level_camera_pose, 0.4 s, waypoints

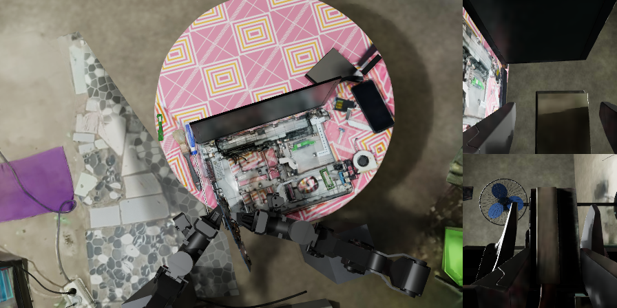R 2 1324 -10, -97 1 24, 1 100 -1, 27. L -27 1327 15, 56 5 83, 4 -100 3, 54. Camera 1511, 0 99 11, 100 0 0
R501831248403501524501600499027 L493832254556505583504400503054

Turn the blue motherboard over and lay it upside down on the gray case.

R501832248403501523501600499000 L493832254555505583504400503000
